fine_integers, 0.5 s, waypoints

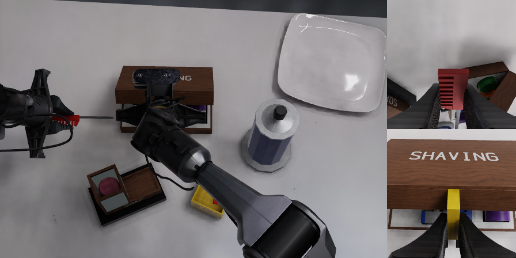R 408 56 117, 57 4 -82, 7 -100 0, 10. L 369 248 112, 23 -42 -88, 97 7 23, 22. Camera 8 -37 985, 38 3 -92, 8 -100 0
40841,5563,11667,-29706,-1024,-9351,997,36869,24759,11188,18600,18933,-1904,2170

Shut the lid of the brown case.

38549,5568,5353,-30425,-876,-7357,700,36982,24721,11232,18650,18893,-1870,0
